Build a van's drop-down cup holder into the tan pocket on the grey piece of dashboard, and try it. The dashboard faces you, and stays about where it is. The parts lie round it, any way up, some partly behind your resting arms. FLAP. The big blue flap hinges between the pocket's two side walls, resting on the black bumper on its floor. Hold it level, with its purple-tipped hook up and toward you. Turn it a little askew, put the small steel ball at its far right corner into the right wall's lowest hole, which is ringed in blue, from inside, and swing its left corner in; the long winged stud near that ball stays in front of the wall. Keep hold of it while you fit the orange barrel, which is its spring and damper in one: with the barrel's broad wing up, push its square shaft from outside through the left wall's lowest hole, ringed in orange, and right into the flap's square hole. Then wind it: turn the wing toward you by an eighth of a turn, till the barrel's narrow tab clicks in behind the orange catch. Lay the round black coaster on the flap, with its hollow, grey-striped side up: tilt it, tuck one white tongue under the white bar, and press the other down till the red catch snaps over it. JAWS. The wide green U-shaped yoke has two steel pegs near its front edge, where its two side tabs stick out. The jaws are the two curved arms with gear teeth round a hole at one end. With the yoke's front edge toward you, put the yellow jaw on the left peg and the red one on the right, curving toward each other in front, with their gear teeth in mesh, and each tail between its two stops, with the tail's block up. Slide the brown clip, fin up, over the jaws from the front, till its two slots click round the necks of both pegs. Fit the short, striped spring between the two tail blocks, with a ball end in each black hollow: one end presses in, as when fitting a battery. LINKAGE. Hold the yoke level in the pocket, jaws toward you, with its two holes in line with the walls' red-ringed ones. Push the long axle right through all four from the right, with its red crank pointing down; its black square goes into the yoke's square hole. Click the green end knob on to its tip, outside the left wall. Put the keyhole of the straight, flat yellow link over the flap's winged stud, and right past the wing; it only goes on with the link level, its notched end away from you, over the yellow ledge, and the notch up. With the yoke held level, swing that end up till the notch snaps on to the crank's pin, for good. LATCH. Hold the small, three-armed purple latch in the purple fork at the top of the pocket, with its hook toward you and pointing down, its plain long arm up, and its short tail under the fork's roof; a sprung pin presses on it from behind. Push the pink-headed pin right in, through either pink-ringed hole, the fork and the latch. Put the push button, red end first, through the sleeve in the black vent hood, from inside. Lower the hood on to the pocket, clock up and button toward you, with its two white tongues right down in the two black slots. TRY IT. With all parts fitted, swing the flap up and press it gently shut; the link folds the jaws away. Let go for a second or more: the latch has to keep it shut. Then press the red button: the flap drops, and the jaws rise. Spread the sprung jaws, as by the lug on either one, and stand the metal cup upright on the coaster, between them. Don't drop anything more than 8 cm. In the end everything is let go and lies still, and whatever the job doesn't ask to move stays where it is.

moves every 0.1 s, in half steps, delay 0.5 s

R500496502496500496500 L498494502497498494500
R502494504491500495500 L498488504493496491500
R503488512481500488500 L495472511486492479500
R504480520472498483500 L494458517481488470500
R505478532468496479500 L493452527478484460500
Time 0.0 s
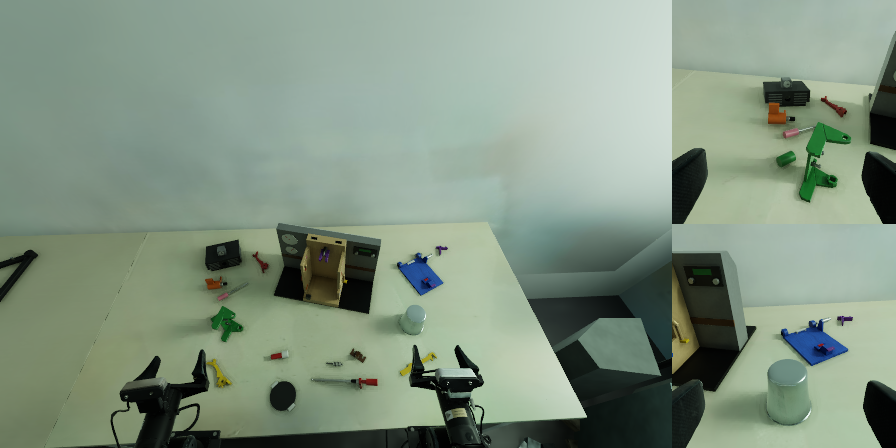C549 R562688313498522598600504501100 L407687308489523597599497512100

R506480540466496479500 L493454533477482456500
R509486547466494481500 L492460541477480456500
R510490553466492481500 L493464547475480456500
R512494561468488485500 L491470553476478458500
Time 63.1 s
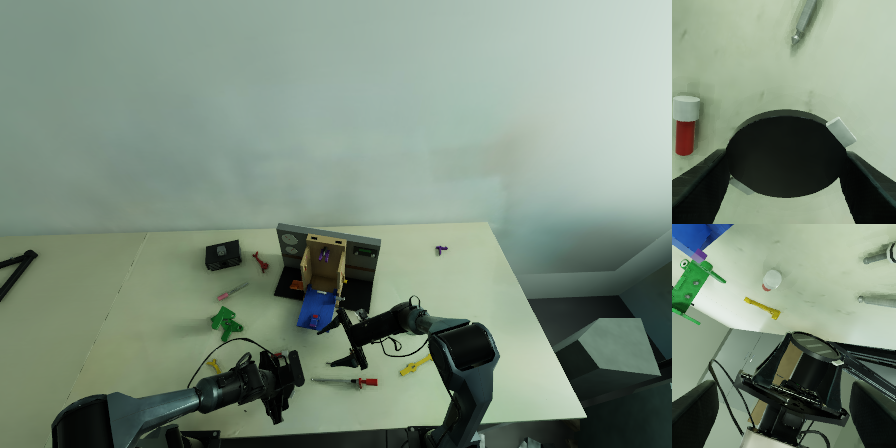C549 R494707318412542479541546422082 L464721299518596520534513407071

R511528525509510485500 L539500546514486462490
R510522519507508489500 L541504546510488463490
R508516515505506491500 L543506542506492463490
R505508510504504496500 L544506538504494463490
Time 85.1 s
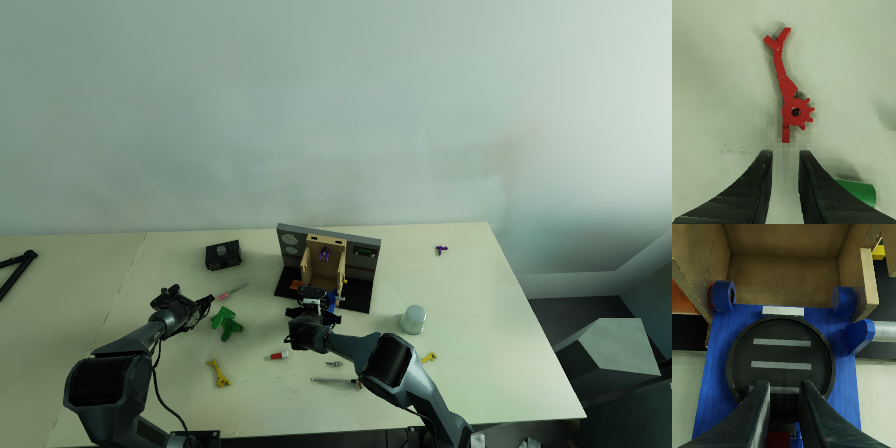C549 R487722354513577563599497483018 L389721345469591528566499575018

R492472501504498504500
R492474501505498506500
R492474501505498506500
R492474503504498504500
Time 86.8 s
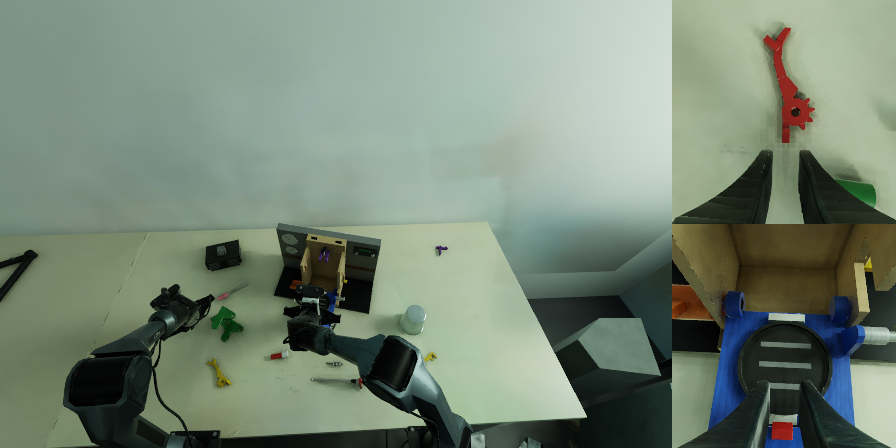C549 R486717354512576564599498484018 L389721345469591528566500575021

R459494516506452501500 L494496505488548499500
R459492512506450501500 L494498505486548499500
R460492506506450501500 L494498503486548499500
R462490502508450499500 L494500503484548500500
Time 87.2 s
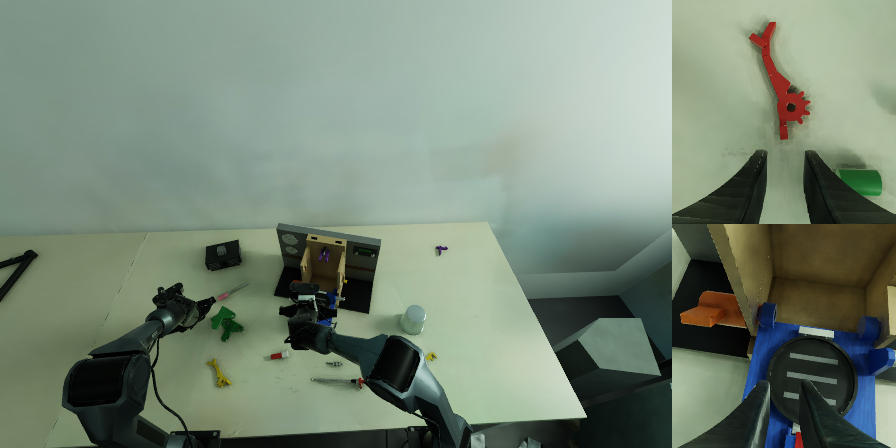C549 R480714356498574568600501501018 L389722345474593527579504562024

R463492496508450499500 L494504501484548500500
R463492492508448499500 L494504501484548500500
R466492485506448499500 L494504499484548500500
R468492481506448497500 L494504499484548500500
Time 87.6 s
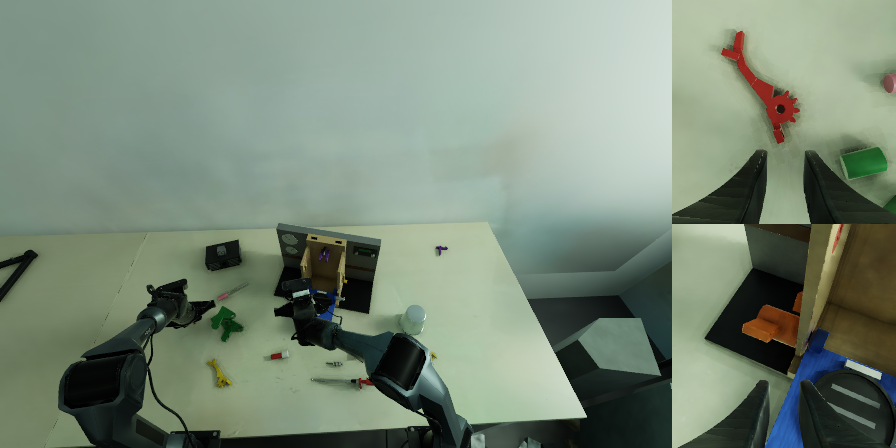C549 R472711359479570568596501528018 L389720346482595526593507537024

R471494477508450497500 L494504499484546500500
R473494473508450499500 L494504499484546500500
R476498466506452499500 L494504499484546498500
R478500464508450499500 L494502499484548498500
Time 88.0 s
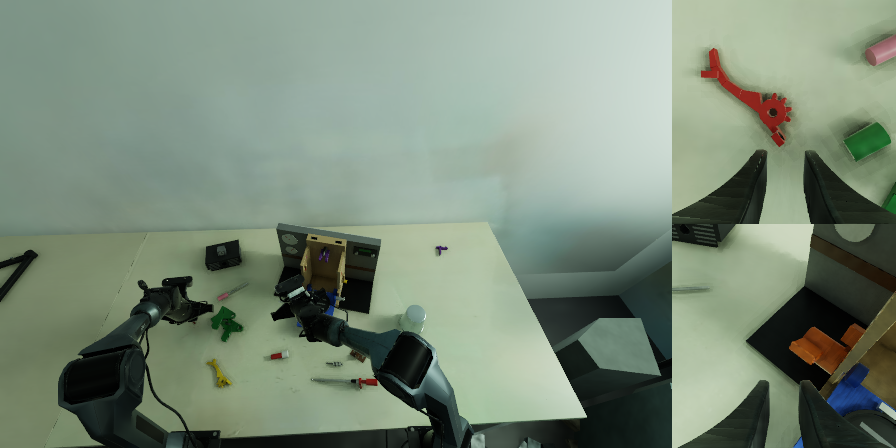C549 R466709359461567564584498554018 L389720347489597522599509509024

R478504462510450497500 L494502499484548498500
R478506462510452497500 L494504499484546500500
R478512464510454497500 L494504499484546500500
R476514464510454497500 L494504497484546500500
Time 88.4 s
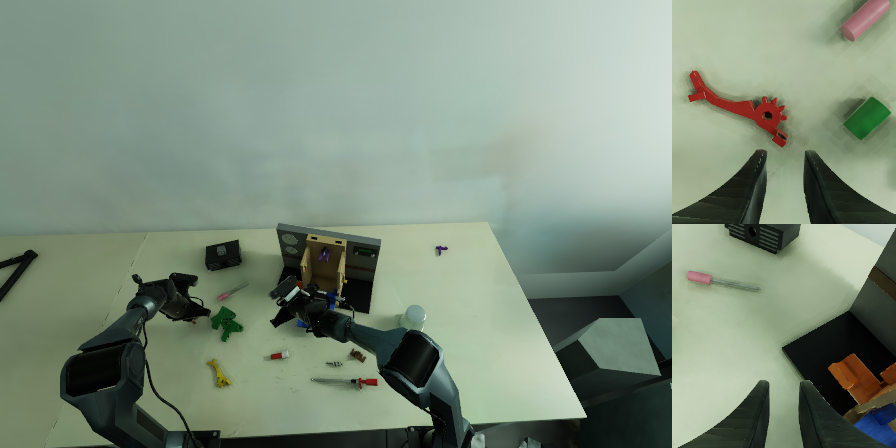C549 R460706355445564554566493575018 L388720347495599516598509481024

R477522468512456497500 L493504495484542500500
R475528470514456497500 L493504495484538500500
R471528477516458500500 L493504495490524499500
R468524481516462502500 L493506495494512499500
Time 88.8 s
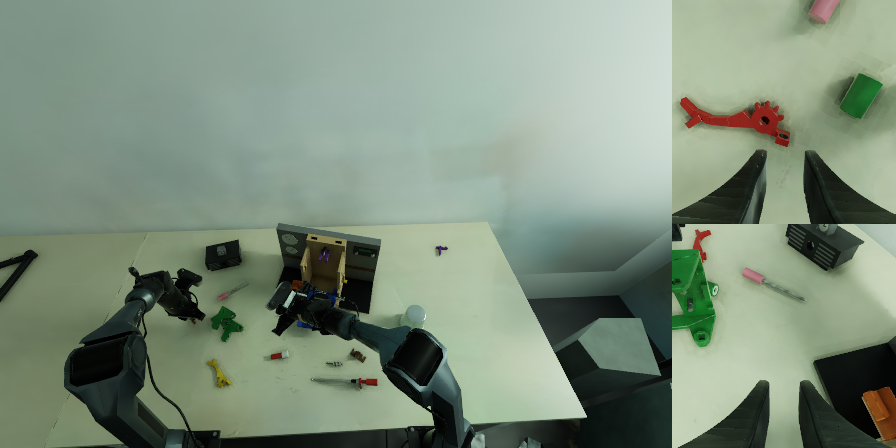C549 R456705350433561542543486589018 L388719349498600509589506454024

R466520483519464506500 L493506495
R466518485519464508500 L493506495
R468516485521466510500 L493506495
R469512487521468512500 L493506495
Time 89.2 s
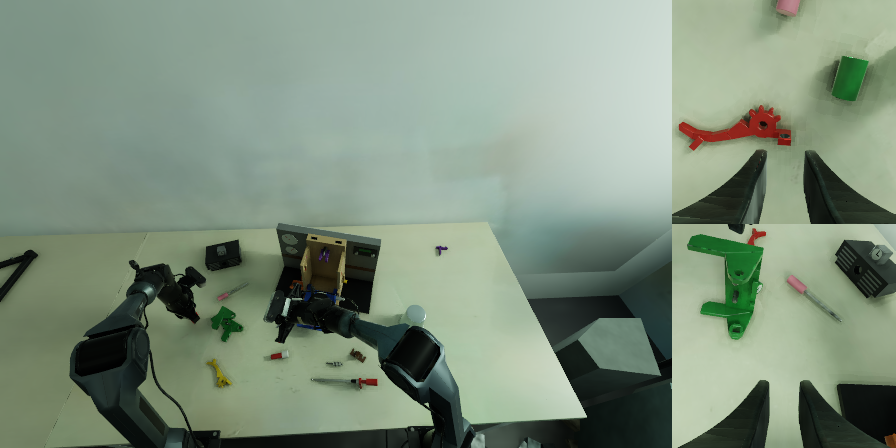C549 R452708345426560530518475595018 L388719349500600502576501435024

R471510491524470514500 L494504497
R471508493526470515500 L498502496
R471506495526472515500
R473504495528472517500
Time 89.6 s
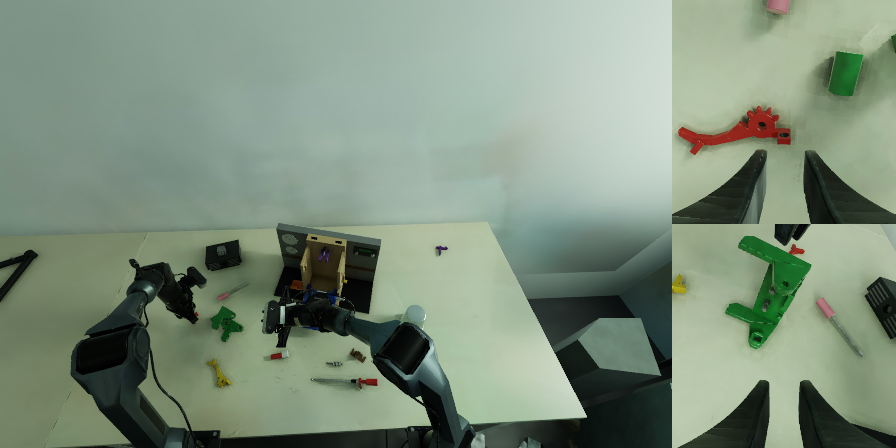C549 R446710342419556521498462592018 L388719349500600502575501434024

R476502497528476519500
R478500498528476521500
R478500502530480521500
R480498504530482521500
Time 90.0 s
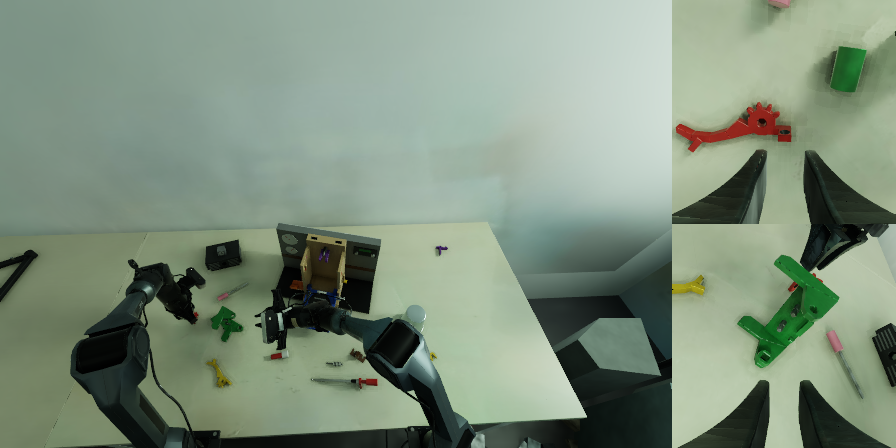C549 R442712340414549515485449584018 L387720348501600501575500434024

R483496506533484523500
R483494508535486525500
R485494512537488524500
R487492513537490524500
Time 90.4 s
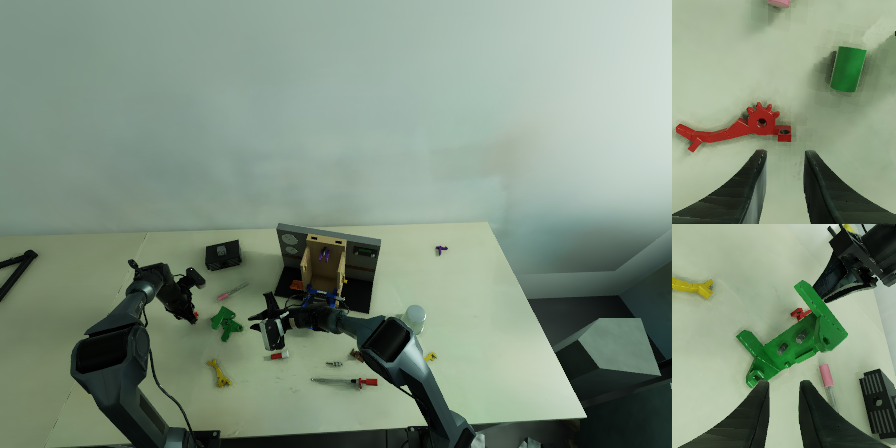C549 R438712338409540509477432570018 L387720348501600501575500434024

R490492515537492524500
R492492517537494526500
R496492519539496526500
R498490520541498526500
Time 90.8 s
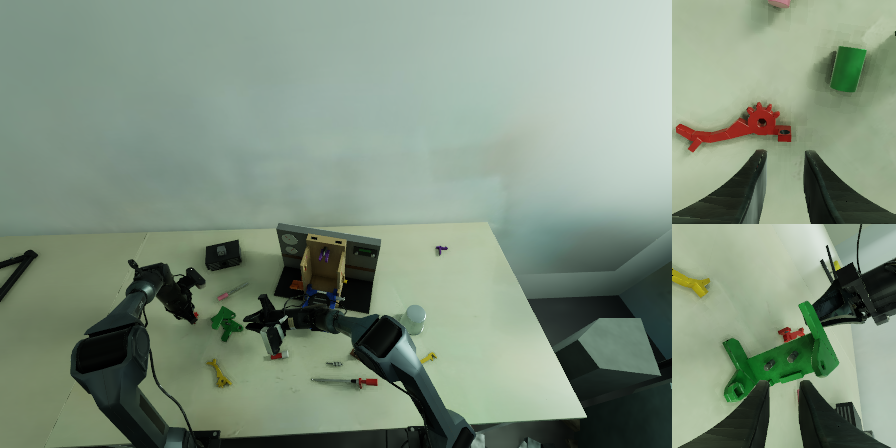C549 R434712338404528506478415548018 L387720348501600501575500434024

R500490522539502526500
R502490522539504526500
R504492520524504520500
R506494517514504515500
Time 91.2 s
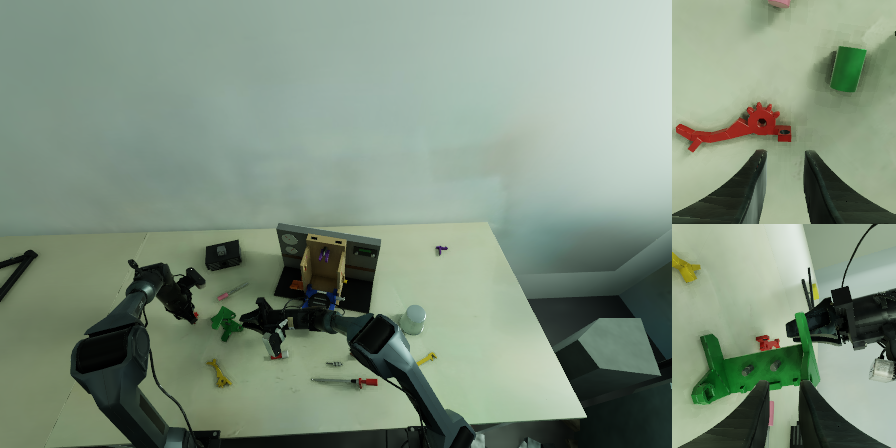C549 R432711339402518505484405528018 L387720348501600501575500434024

R505496514503504510500
R507496513499504508500
R507498511495504507500
R507500511495502507500
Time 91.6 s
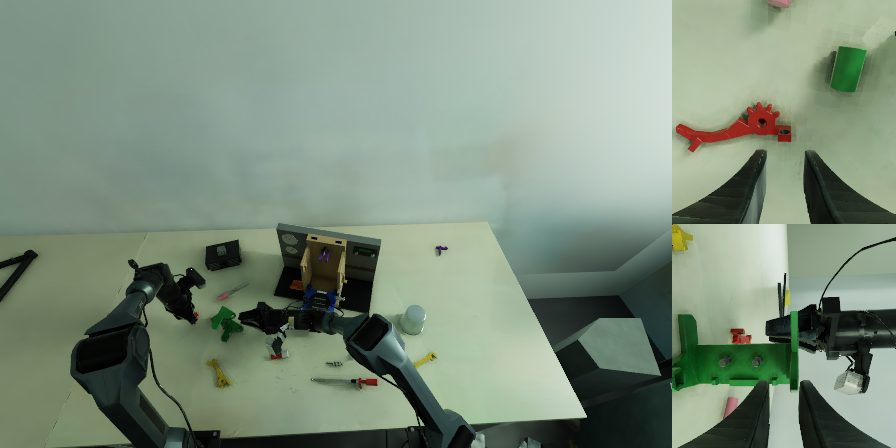C549 R431711341400506506494400503018 L387720348501600501575500434024

R505500510494502505500
R505502506
hold
hold
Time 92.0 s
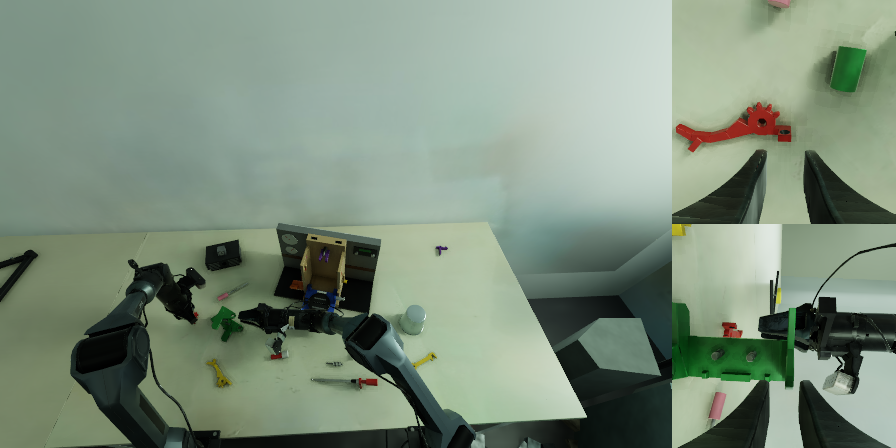C549 R431710341400503506497400498018 L387720348501600501575500434024

hold
hold
hold
R494500497500510498500 L498516500
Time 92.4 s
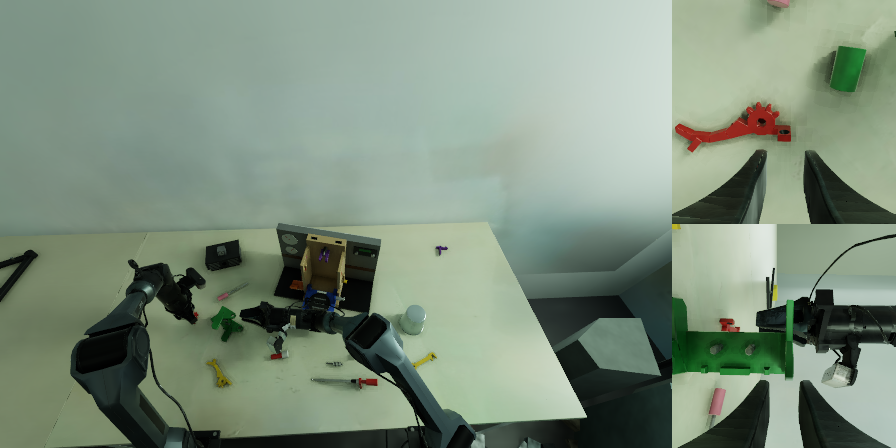C549 R431710343400501507499400500018 L387720348501600501575500434024

R487498493500518496500 L498532500
R471498491499524494500 L498550502
R454492487501524494500 L497564506
R447490491502516498500 L495558507
R446490502504508500500 L495548507
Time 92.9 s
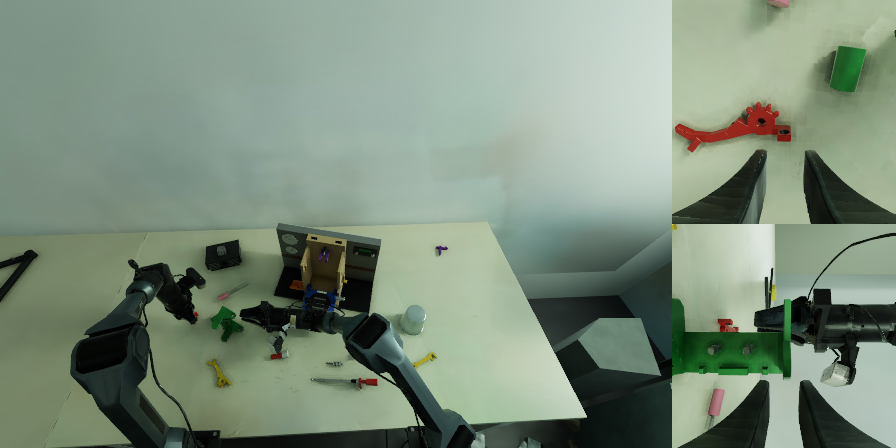C549 R431710343400501508500400500018 L387720348501600501575500434024

R452490505 L497530506
R464500506504500500500 L497518506
R478506498 L497510506
R487504493 L499508506
